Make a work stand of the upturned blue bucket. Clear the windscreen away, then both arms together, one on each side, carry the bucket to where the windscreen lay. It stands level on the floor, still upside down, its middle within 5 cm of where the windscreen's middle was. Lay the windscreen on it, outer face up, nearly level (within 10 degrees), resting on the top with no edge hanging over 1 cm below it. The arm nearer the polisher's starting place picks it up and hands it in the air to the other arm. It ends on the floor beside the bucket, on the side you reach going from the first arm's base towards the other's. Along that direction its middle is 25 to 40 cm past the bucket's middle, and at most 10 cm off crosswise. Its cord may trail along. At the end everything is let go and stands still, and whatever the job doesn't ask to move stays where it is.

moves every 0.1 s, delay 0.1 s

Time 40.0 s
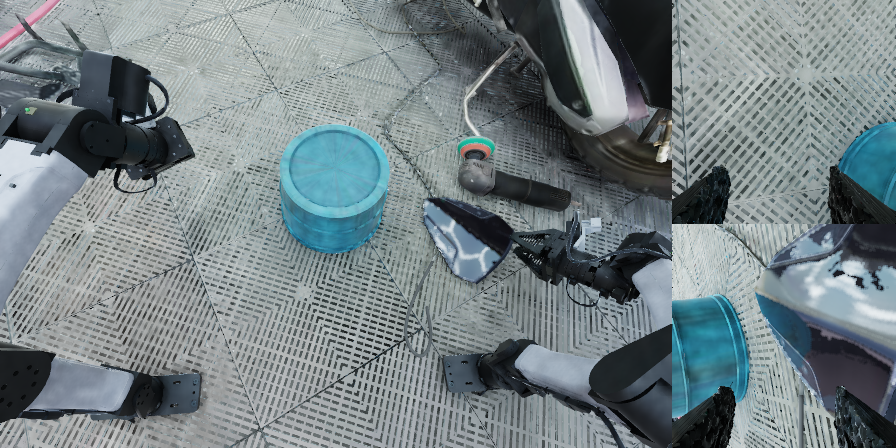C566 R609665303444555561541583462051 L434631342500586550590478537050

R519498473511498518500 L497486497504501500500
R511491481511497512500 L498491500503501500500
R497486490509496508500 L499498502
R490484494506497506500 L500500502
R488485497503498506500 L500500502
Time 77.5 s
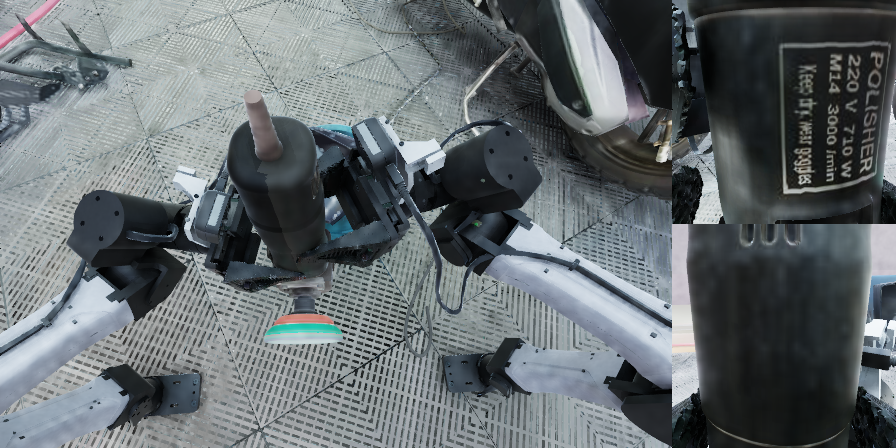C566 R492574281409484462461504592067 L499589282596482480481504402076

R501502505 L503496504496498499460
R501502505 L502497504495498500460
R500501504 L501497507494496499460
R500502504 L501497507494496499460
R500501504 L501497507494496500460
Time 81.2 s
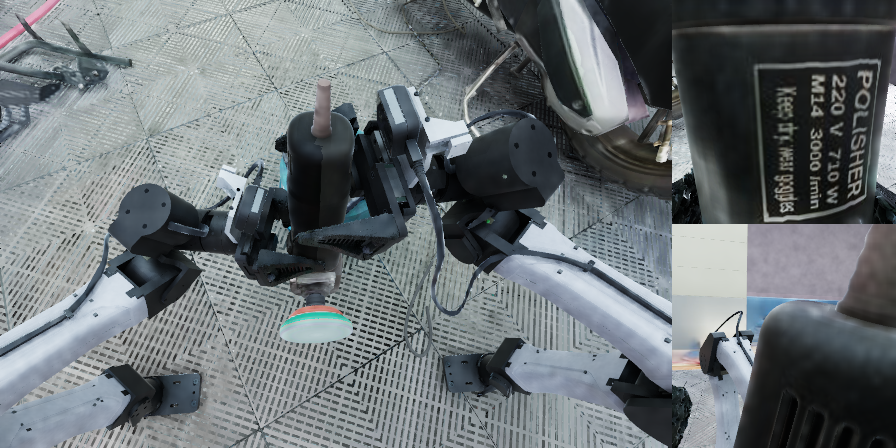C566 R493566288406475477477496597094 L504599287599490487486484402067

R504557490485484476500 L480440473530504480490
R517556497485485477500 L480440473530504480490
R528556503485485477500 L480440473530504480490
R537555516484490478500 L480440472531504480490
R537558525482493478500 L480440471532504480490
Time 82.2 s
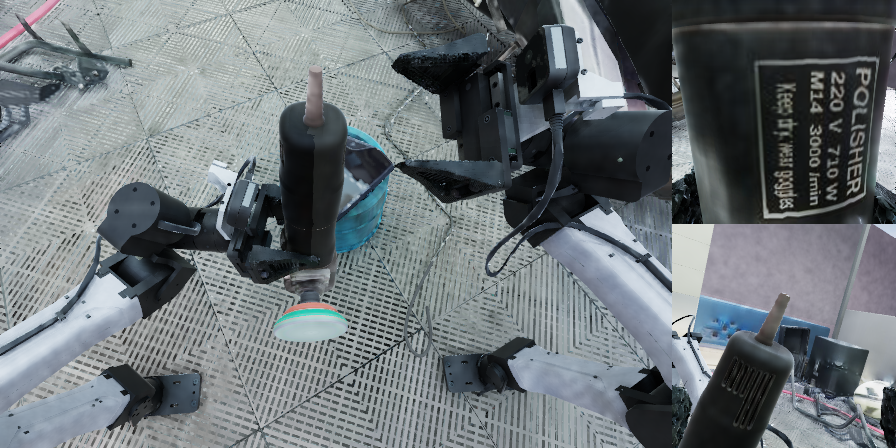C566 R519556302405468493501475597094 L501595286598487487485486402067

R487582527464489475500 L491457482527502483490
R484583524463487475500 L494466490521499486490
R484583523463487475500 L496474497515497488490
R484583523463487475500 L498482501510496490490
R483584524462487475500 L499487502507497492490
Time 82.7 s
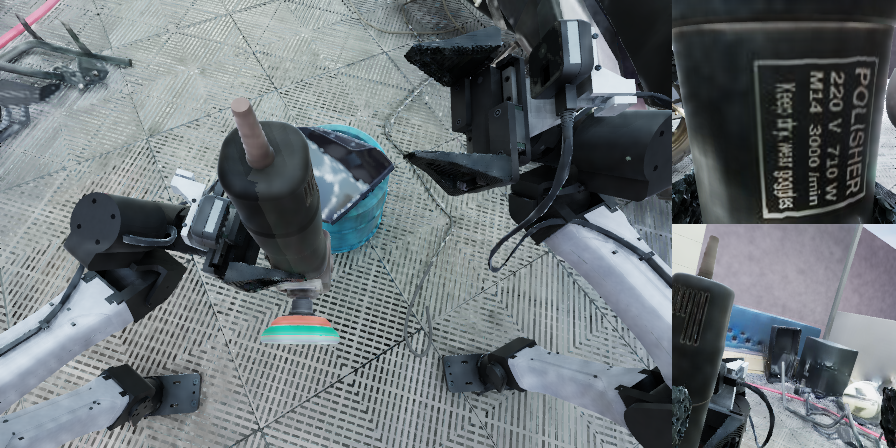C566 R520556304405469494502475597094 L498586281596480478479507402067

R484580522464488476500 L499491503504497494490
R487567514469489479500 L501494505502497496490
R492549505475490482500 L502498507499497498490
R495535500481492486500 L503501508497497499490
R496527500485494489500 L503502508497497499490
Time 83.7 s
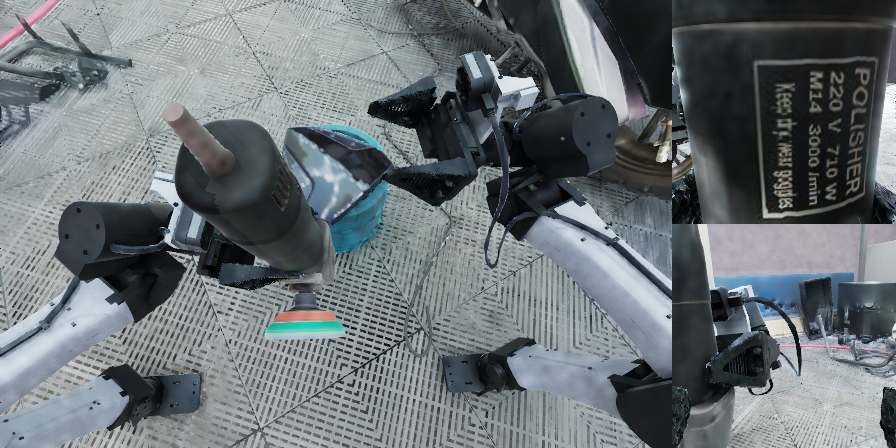C566 R516576309402485490489506599094 L498583281595475481483513402067

R499502502497501499500 L501504500
R500501501 L500503499
L500503499
R500498499 L500502499
R501497499 L500502499
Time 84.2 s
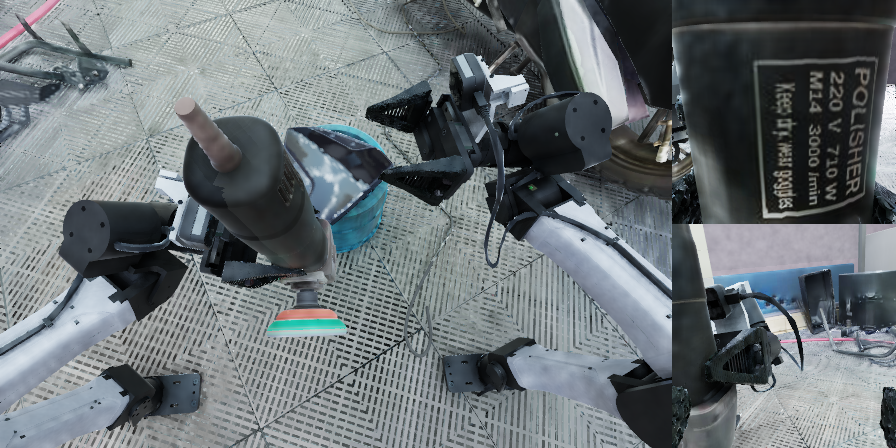C566 R516577309401486490489510599094 L498583282595475481484512402067

R501497499 L500502499
R501497499 L500502499
R501496499 L500502499
R500496499 L500502499
R500497500 L500502499
R500498500 L500502499
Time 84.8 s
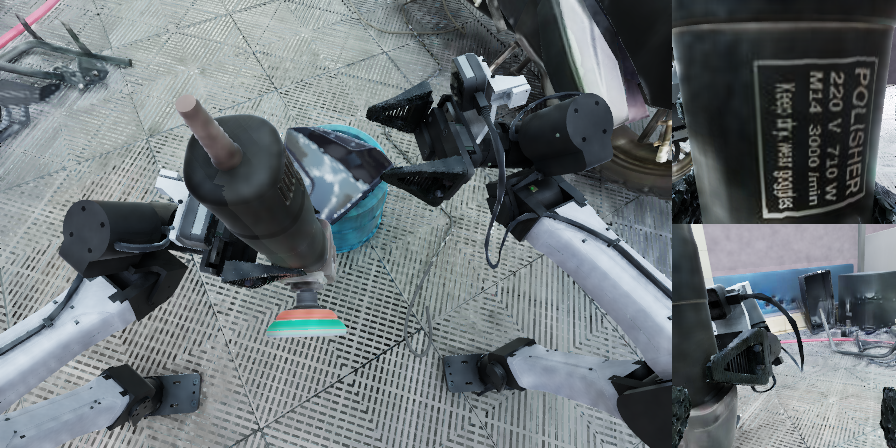C566 R516577309401486491490510599094 L498583282595475481483512402067

L500502499
L500502499
L496503502498499502490
L491503505496498504490
L480505512491494508490
L471507518487491511490
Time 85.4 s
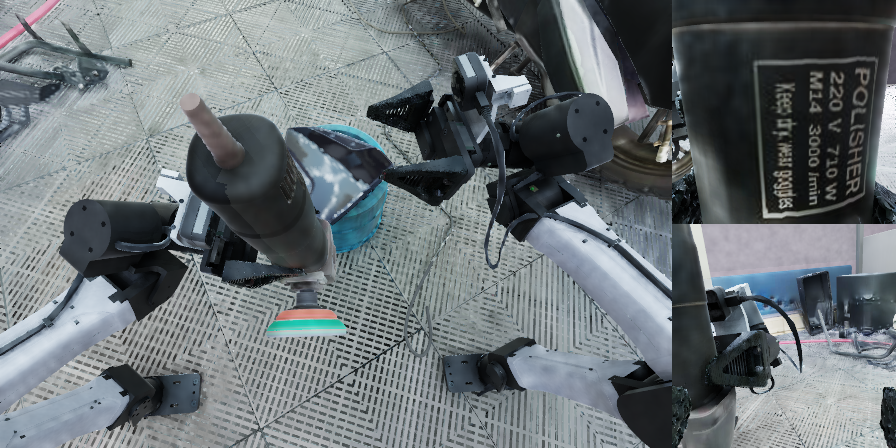C566 R516577309401486491490510599094 L498584283596477482484509402067

L458509524482486515490
L451510523480484517490
L449516519479485518490
L452518515480487519490
L455521511481489519490
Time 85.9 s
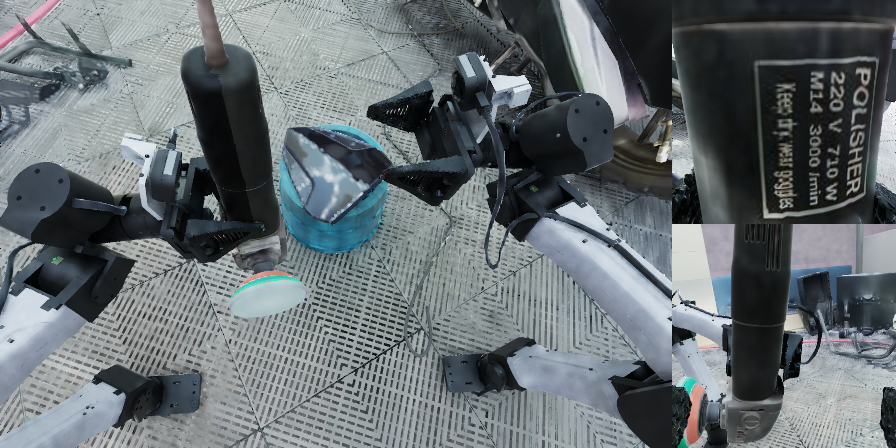C566 R516577309401486491490510599094 L480593300599498515514477404067

L457522506482491519490
L460525499483494518490
L465525493483498516490
L472526490483502513490
L478526491481504509490
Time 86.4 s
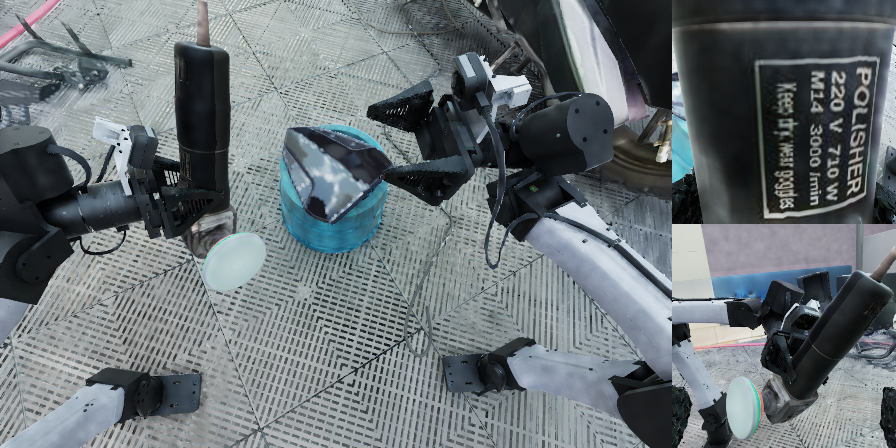C566 R516577309401486491490510599094 L459610313581539544557462427067

L482524491481504506490
L486519492482504503490
L491514494484503500490
L495511496484502497490
L499512499484501496490
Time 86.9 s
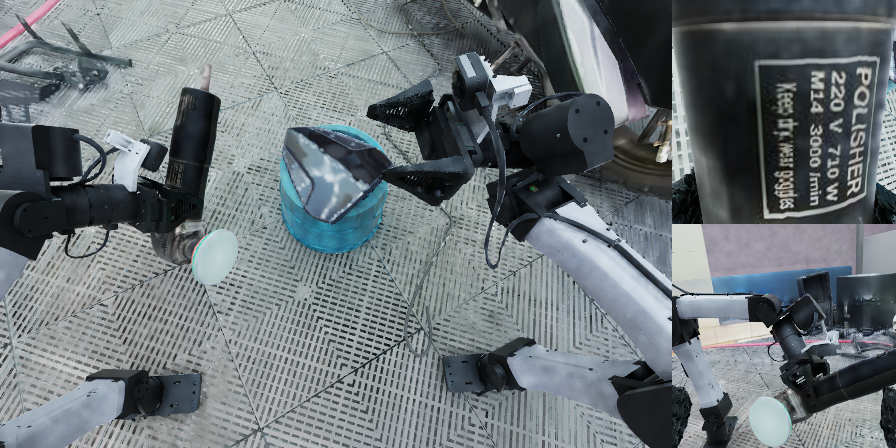C566 R516576309401486491490509599094 L442632318552574542583467456067

L501515502483499495490
L502519503482496494490
L502523503480493494490
L502527503479491495490
L503530502478489495490
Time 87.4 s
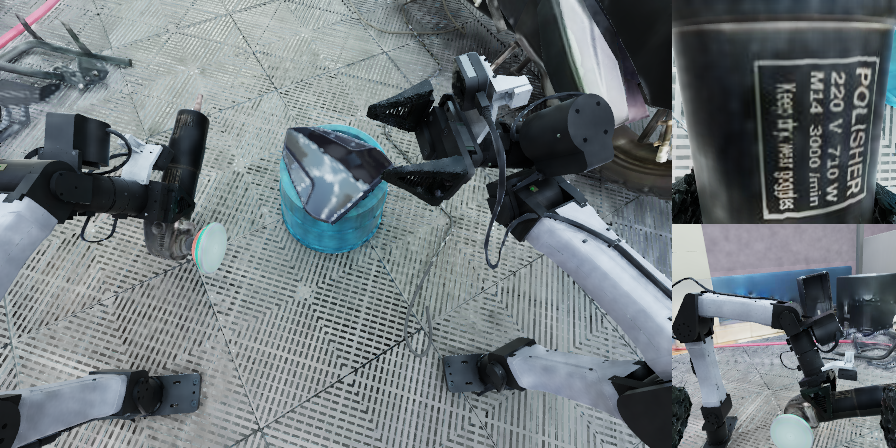C566 R516576309401486491490509599094 L430648325526591532596480479067

L504532501478488495490
L504534498477488496490
L509532495480491494490
L513530491482493492490
L518526486486497489490
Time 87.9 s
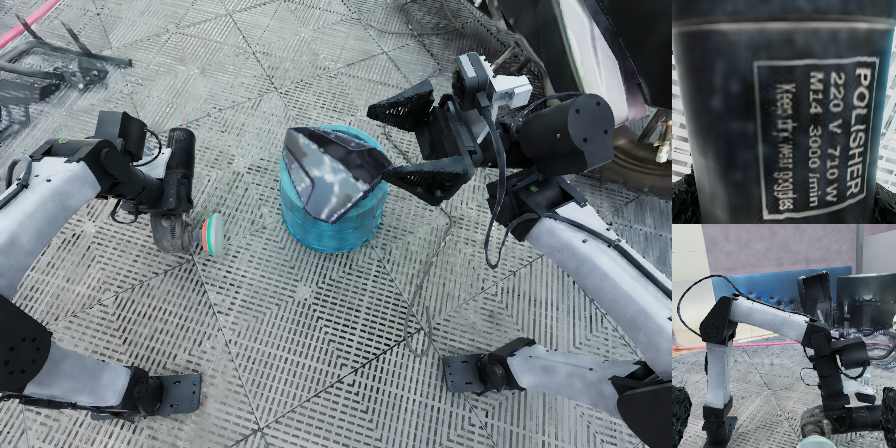C566 R516576309401486491490509599094 L422665331505598518600494504067

L522524483488500487490
L524523481490503485490
L525527477490504485490
L526531471488505484490
L525533466486505485490
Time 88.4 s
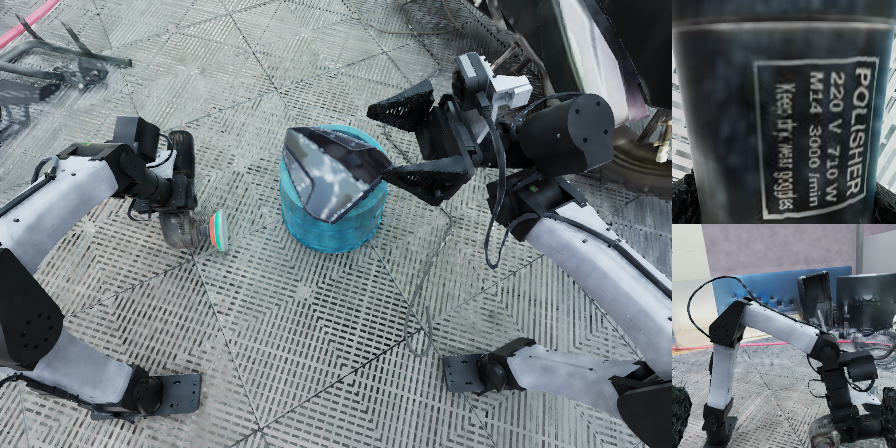C566 R516576309401486491490509599094 L421673336502598521600496508067

L525530465486506485490
L525525467487506485490
L525520470488506484490
L525520471488506484490
L525522470488506484490
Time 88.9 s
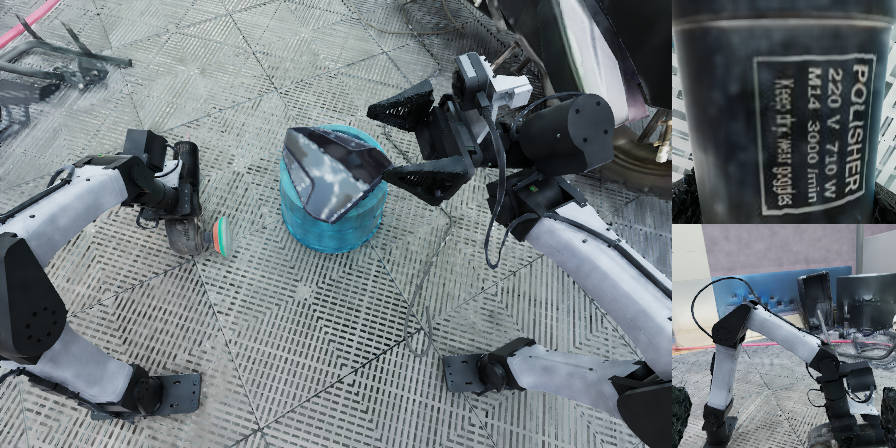C566 R516576309401486491490509599094 L421678334502598519600496509067

L525525470487506485490
L524525469487506485490
L524526468486506486490
L523526468486506486527
L523525467486506486527
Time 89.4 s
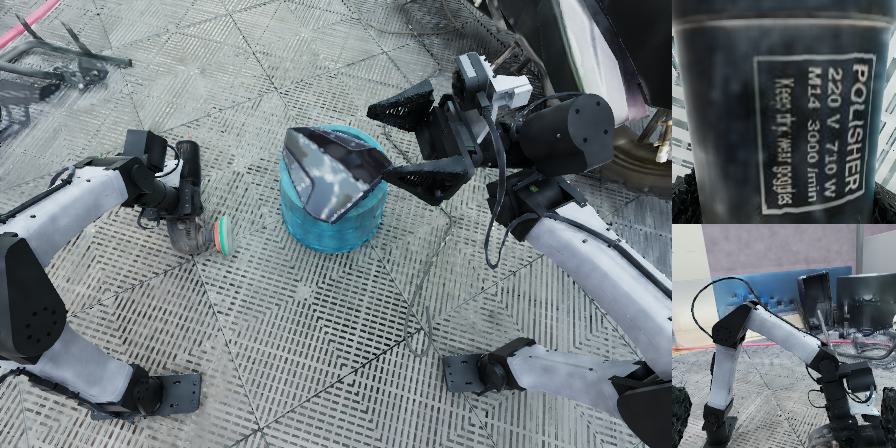C566 R516576309401486491490509599094 L422678336504598521599494508070

L523526465485506486523
L522531448477506487500
L522534438472507487500
L521535436471507487500
L520533437472506488500
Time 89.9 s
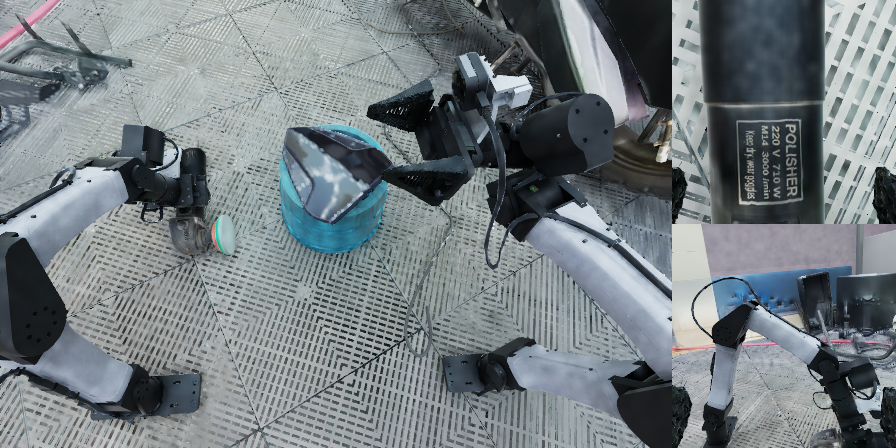C566 R516576309401486491490509599094 L423678342507595532599490507093

L517524442473505490500
L513513449476504491500
L508494457481503493500
L505479462483503494500
L503461463485502494500
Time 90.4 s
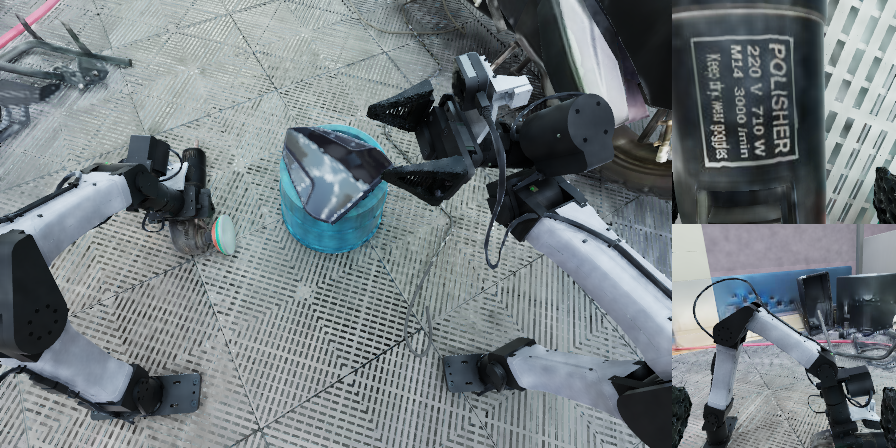C566 R516576309401486491490509599094 L425682334511598519599488505093

L501443468488501494500
L501434470490501494500
L500432468490501494500
L500447464488501494500
L501463460486501494500
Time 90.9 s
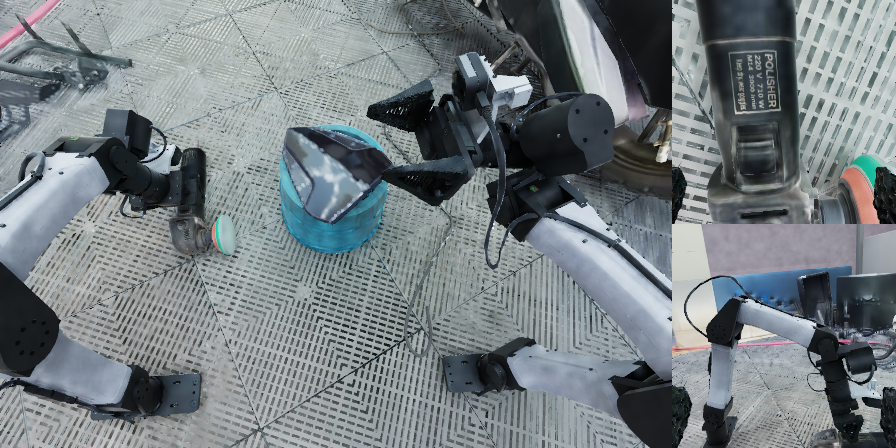C566 R516576309401486491490509599094 L424662335511597522599488503093

L502478460485501494500
L503484463486501494500
L504486468488500494500
L504486471489500494500
L505487472490500494500
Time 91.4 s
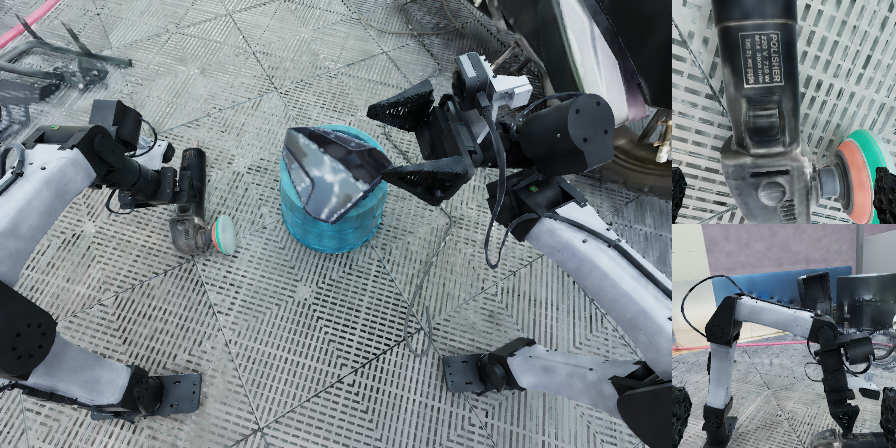C566 R516576309401486491490509599094 L423660332512598517599488503093

L504487473491500494500
L504490473491500495500
L503492475491500497500
L503496478491500498500
L502500481492500499500
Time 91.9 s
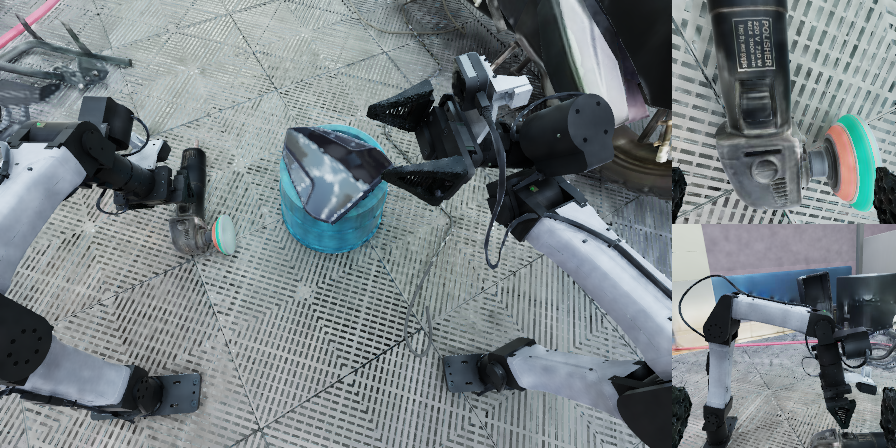C566 R516576309401486491490509599094 L424656330516598515598483504093

L501503484493500500500
L500503488495500500500
L499503492496500500500
L500503496
L499502498
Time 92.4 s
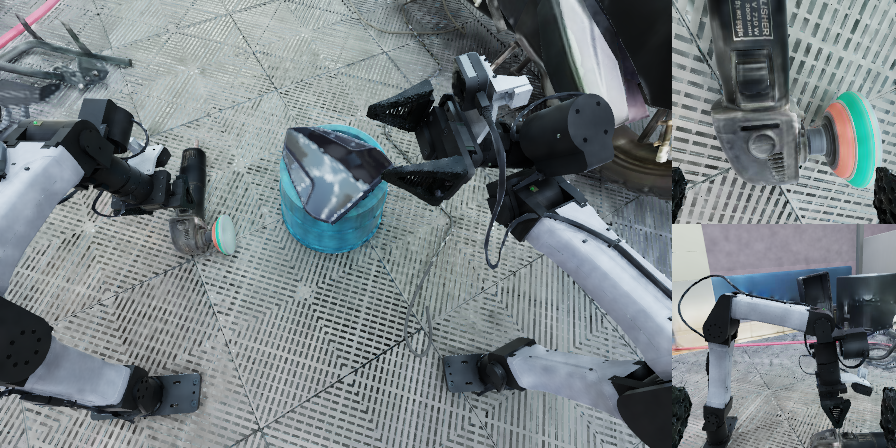C566 R516576309401486491490509599094 L424656326517598509598483505093

L499502500
L499502501
L499502501
L499502501
L500502501
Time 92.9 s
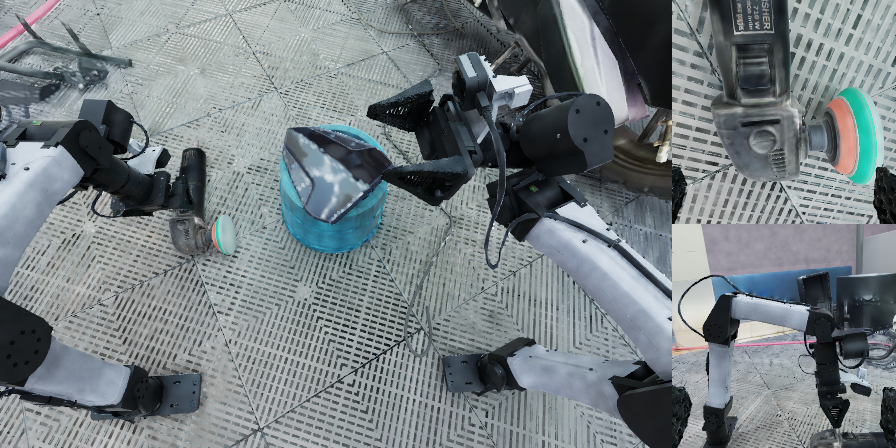C566 R516576309401486491490509599094 L424656325517598508598483505093

L500502501
hold
L500502501
hold
hold
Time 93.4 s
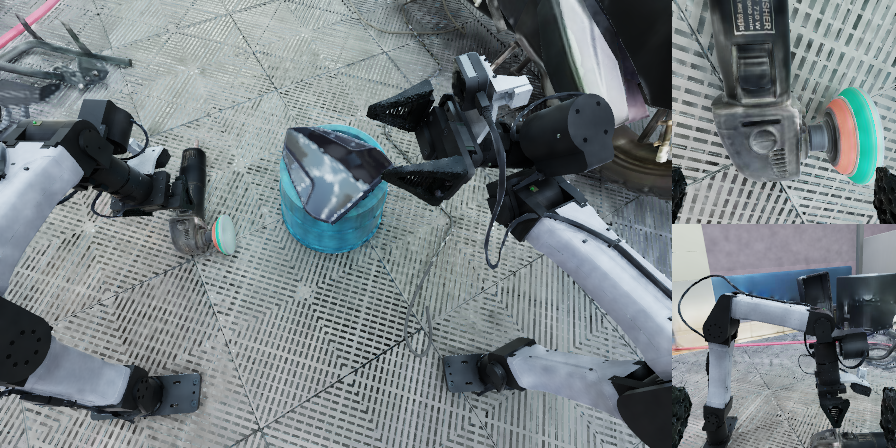C566 R516576309401486491490509599094 L424656325517598508598483505093

hold
hold
hold
hold
hold
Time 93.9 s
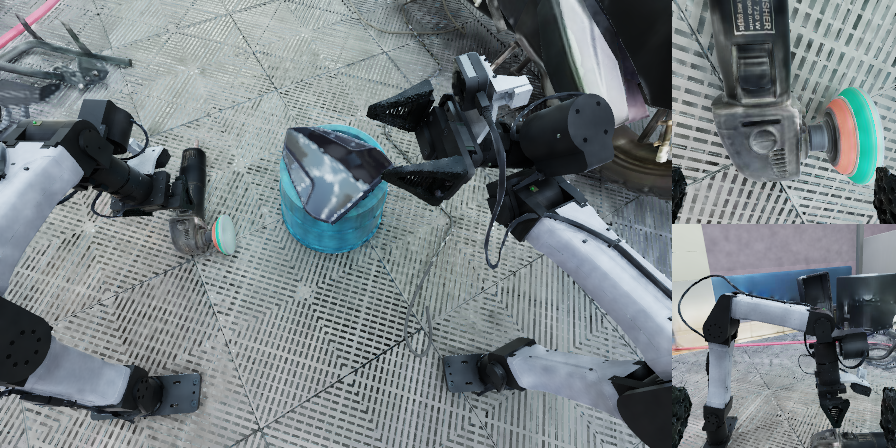C566 R516576309401486491490509599094 L424656325517598508598483505093

done
